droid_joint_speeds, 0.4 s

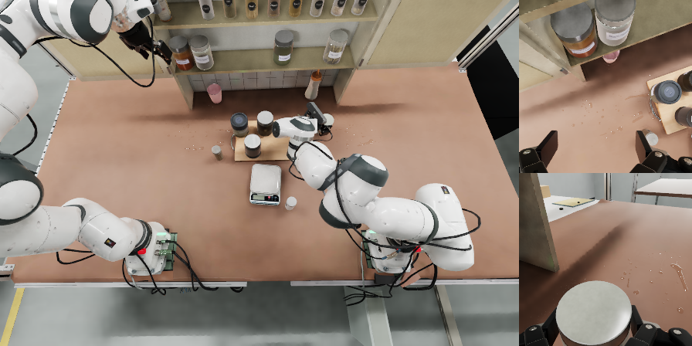R joints 88 62 -54 -106 -16 128 120, 565 -317 75, 41 -80 -44, -89 -46 1, 71. L joints -32 -10 15 -106 2 111 2, 557 375 475, 24 -9 -97, -34 -94 0, 84. Camera -92 24 1048, 36 1 -93, -1 -100 -1

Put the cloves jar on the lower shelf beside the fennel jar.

[0.16, -0.18, -0.13, -0.18, -0.08, 0.04, -0.07, 0.44, 0.00, 0.00, 0.00, 0.00, 0.00, 0.00, 0.00, 0.00]
